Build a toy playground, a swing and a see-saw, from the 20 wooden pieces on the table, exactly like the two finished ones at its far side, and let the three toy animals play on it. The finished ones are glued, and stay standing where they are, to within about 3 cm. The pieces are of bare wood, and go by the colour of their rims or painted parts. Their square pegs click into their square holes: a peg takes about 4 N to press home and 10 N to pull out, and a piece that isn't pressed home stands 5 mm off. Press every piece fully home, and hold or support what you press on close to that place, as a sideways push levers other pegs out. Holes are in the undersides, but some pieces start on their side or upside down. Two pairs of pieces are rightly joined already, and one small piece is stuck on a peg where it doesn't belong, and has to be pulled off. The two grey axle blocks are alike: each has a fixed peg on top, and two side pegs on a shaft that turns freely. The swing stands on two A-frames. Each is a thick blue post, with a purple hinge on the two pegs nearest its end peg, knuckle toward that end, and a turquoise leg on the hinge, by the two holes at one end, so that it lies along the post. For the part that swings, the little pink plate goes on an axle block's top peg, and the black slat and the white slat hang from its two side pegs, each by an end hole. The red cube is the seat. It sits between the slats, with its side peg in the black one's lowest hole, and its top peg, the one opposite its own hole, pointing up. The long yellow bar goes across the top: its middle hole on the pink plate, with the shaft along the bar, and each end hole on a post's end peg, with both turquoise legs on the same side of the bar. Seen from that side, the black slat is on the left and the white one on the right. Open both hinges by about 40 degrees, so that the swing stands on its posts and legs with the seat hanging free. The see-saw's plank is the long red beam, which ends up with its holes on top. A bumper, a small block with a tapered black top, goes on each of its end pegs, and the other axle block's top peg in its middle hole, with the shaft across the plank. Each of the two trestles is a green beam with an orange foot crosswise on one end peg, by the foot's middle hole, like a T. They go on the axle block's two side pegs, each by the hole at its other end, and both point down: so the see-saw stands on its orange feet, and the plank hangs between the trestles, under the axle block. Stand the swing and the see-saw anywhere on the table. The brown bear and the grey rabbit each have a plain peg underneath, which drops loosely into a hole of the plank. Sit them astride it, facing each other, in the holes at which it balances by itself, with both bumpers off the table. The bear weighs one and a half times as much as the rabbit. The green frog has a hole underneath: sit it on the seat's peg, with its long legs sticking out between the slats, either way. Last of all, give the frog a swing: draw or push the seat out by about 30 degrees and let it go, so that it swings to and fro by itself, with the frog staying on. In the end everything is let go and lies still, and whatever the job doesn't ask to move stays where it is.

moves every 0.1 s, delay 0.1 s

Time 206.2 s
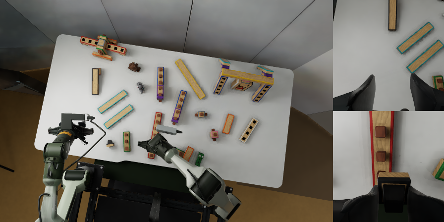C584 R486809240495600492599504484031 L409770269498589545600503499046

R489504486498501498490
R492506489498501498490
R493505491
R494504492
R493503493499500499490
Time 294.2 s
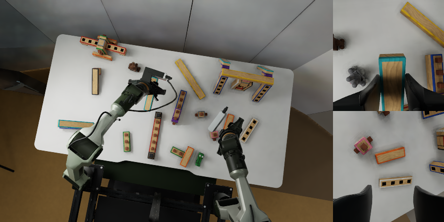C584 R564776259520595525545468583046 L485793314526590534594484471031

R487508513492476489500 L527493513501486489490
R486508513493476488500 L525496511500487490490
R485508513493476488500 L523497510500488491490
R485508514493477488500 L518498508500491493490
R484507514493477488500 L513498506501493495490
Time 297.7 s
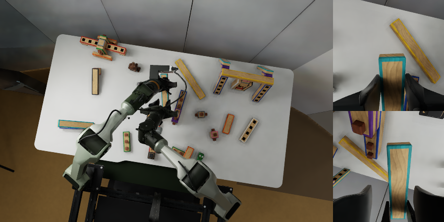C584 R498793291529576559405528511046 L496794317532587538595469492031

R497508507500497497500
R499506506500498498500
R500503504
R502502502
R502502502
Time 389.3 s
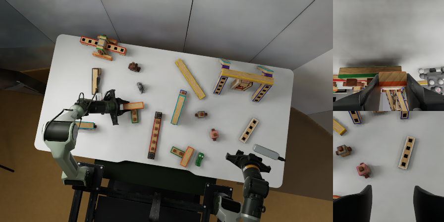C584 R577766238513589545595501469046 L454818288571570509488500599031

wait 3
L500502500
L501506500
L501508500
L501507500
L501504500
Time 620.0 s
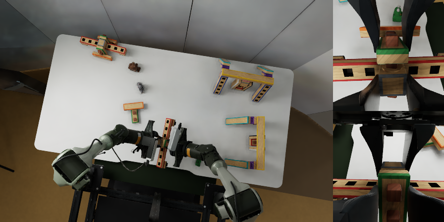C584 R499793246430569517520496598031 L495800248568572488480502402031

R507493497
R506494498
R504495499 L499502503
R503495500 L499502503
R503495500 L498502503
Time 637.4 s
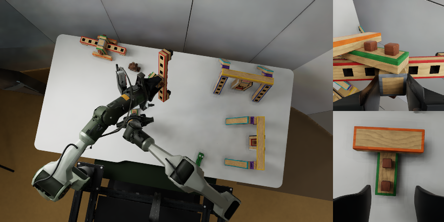C584 R464812276495594533599500515048 L493737303572540556501418558031

R496504492496503499500 L511510491494504500490
R496503492496503499500 L511510491494504500490
R496503493496503499500 L510510491495504501490
R498501495498502499500 L507509492496504501490
R499499496 L505509494497504502490
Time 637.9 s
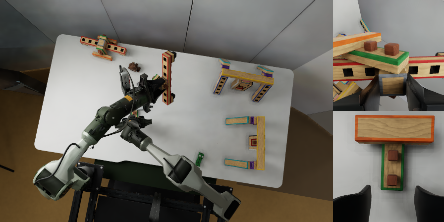C584 R462814273496596528599501512048 L497738301575540553499421562031

R500498497 L503508495498504502490
R500498498 L503509495498504503490
R500498498 L502509495498504503490
R501499498 L502509495498503503490
L501508497499503503490
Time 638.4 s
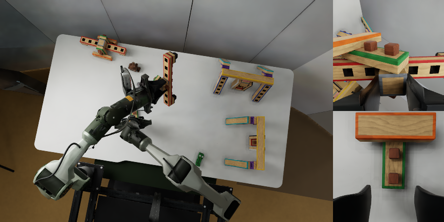C584 R462814273496596528599501511048 L497739300575541551499422563031

L500505499
L500503499
hold
hold
hold
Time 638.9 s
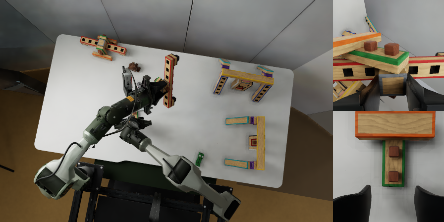C584 R462814272497596528599500511048 L498740299576543549502423563031

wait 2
R500506503
R501511504
R501514505
R502510504
R500508506
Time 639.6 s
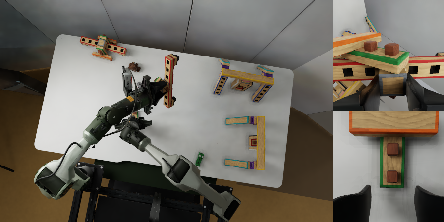C584 R463818272499596526599498511048 L498740299576543549503423563031

R499507507
R498508507
R498509507
R498508508
R499506507
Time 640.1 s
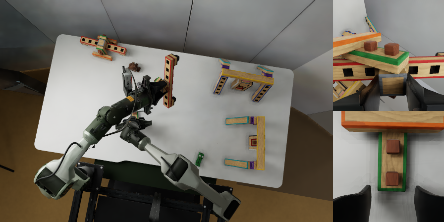C584 R462821272499596526599498512048 L498740299576543549503423563031

R499503507
R499500506
R499500505
R499500505
R499500505
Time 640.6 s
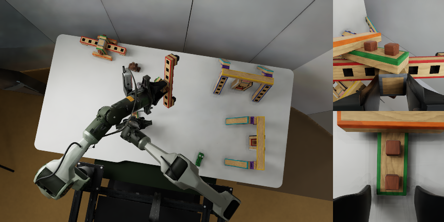C584 R462822273499596527599498512048 L498740299576543549503423563031

R499500504
R500500502
hold
hold
hold
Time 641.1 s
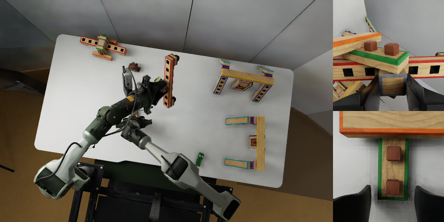C584 R462822274497596527599500511048 L498740299576543549503423563031

R501500500499500500460
R500500500499500500460
R500500500500500500465
R500500500500501500469
R500500499499501500469
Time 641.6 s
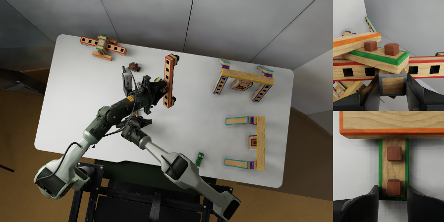C584 R462822274497596528599500511031 L498740299576543549503423563031

R500500499500500500469
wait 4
R504489497498501500490 L495508505500499503490
R508478494497502500490 L490515509500498506490
R518475484493506501490 L484524513499497510490
R527473478489510503490 L480531516499496512490
R523480481490509503490 L484528512498497510490
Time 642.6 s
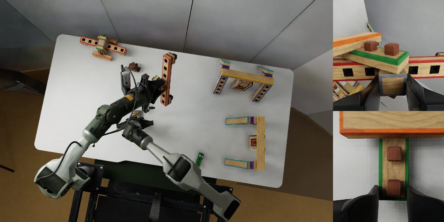C584 R466816271497597522600502506031 L494744303571548552507422562031

R521483481489512506490 L482530511498498511490
R519483480488514508490 L480533512498497512490
R517480479487517510490 L475538514497497514490
R513478481487518512490 L472541514496496515490
R509477485489519513490 L471541513496496515490
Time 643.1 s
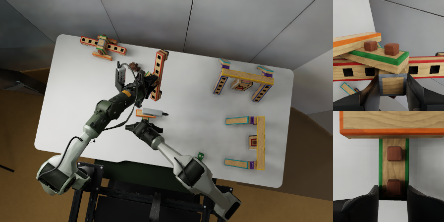C584 R475810262492600506599509485031 L485755309560558555515424563031

R506477487489519514490 L471541511496497515490
R502477490490519514490 L473538508496498513490
R501477492491519514490 L475535507496498512490
R499477495491520514490 L484525503496499508490
R498477496491520515490 L491516500497500505490
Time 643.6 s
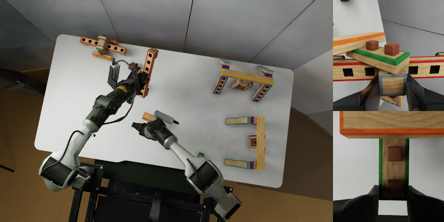C584 R478804258478598496590518460031 L476765313549567556523428565031

R497477499491520515490 L496511497497500503490
R496476501492520515490 L498509496497500502490
R496476504492520514490 L498509496497500502490
R496476506492521514490 L498509496497501502490
R496476509492521514490 L498508497
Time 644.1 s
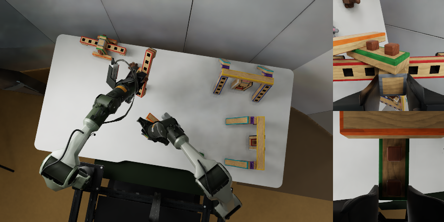C584 R478796257460591493571526435031 L474767314547568556525429566031

R496476510493521514490 L499506497
R496475513493521515490 L499503499
R496475514493520515490
R497475517493520515490
R498475519493521514490
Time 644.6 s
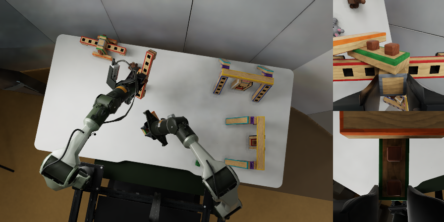C584 R477789262443582497545527415031 L474768313546570554526431567031

R499475521493521514490
R500475522493521514490
R501474524493521515490
R502474526493521515490
R503474529494521515490
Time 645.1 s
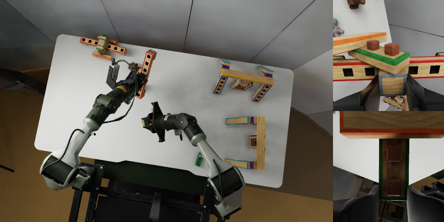C584 R477781271429570508511522403031 L474768313546570554527431567031

R505474530494521515490
R507474532494520515490
R508474533494520515490
R510473535494520515490
R510472538495521516490
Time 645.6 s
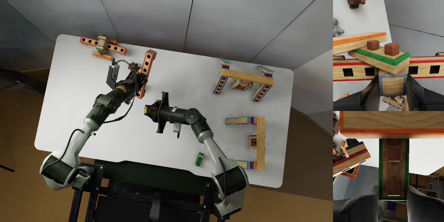C584 R480775282423560522483514402031 L474768313546570554527431567031

R511473539496520515490
R510476536497517514490
R509480531498514512490
R506487521498509508490
R501490518499507506490
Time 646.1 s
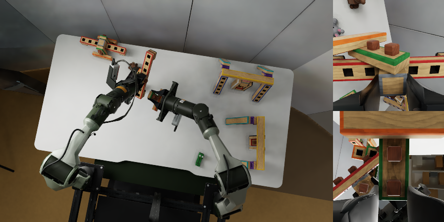C584 R484767295421549538459504409031 L474768313546570554527431567031

R498491517499505505490
R497492517500505505490
R498492515500504505490
R498493513500504504490
R498493512500503504490
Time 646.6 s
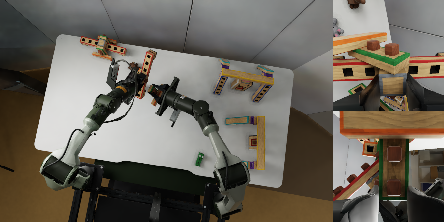C584 R484766301421545542453501412031 L474768313546570554527431567031

R498493512500503504490
R498493512500503504490
R499493510500503503490
R499494507500502502490
R500494505
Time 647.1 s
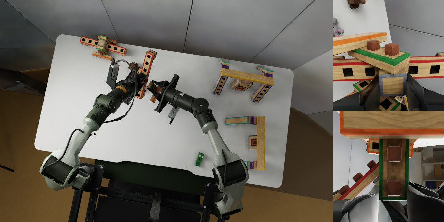C584 R484765305422544544451500413031 L474768313546570554527431567031

R499495503
R499495503
R499496502
R499496502
R500498501
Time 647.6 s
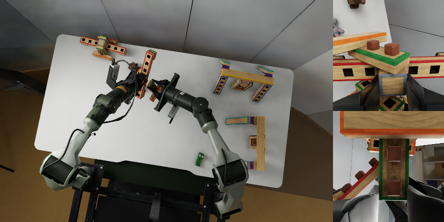C584 R484764305422543545450499413031 L474768313546570554527431567031

hold
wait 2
R499500502496502503490
R497500504492503506490
R495501504492503506490
R494501503495501504490
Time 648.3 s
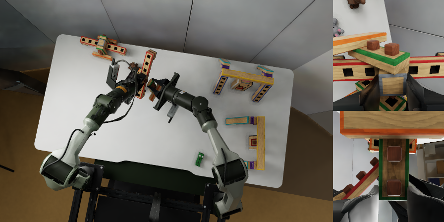C584 R483764307421542545447493415031 L474768313546570554527431567031

R495500501
R496499499
R497498498
R497499497
R497499497
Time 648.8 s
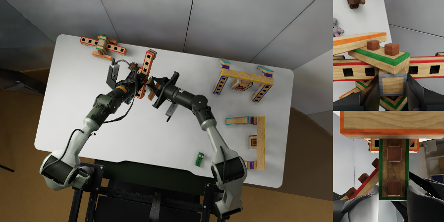C584 R483764308421542545447491416031 L474768313546570554526431567031

R497499497
R498499497
R498499498
R498500498
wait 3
R499500500
hold
R498500500
R498500500
R497500501
